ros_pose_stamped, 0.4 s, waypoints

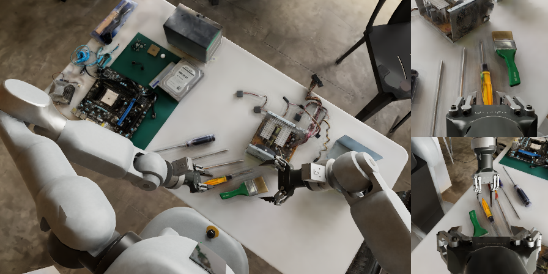R 334 -15 152, -34 54 -77, 85 53 0, 95. L 268 109 17, 36 -49 -80, -67 -73 14, 38. Camera 139 45 1148, 21 15 -97, 58 -81 0
right_pose: {position: {x: 0.3344, y: -0.0154, z: 0.1521}, orientation: {x: -0.454, y: -0.824, z: -0.164, w: 0.297}}
right_gripper: {position: 0.0948}
left_pose: {position: {x: 0.2684, y: 0.1090, z: 0.0171}, orientation: {x: 0.890, y: -0.326, z: 0.265, w: 0.176}}
left_gripper: {position: 0.0375}

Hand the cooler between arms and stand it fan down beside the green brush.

right_pose: {position: {x: 0.3345, y: -0.0155, z: 0.1521}, orientation: {x: -0.454, y: -0.824, z: -0.163, w: 0.297}}
right_gripper: {position: 0.0946}
left_pose: {position: {x: 0.2664, y: 0.1177, z: 0.0570}, orientation: {x: 0.892, y: -0.321, z: 0.265, w: 0.174}}
left_gripper: {position: 0.0777}
